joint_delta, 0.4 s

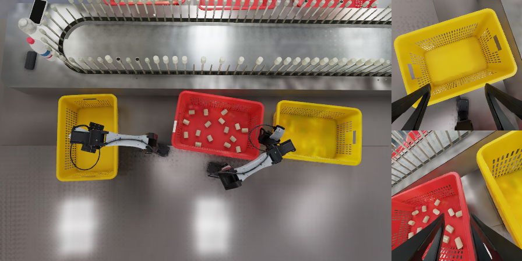R joints -43 78 73 -61 -42 -28, 293 -355 241, 68 29 -67, 4 -93 -35, 44. L joints 106 77 99 -84 6 10, -59 507 320, -3 48 -88, 100 7 1, 98. Camera -1 -17 1532, 13 2 -99, 33 -94 2

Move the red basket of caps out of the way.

R521515494524520486524
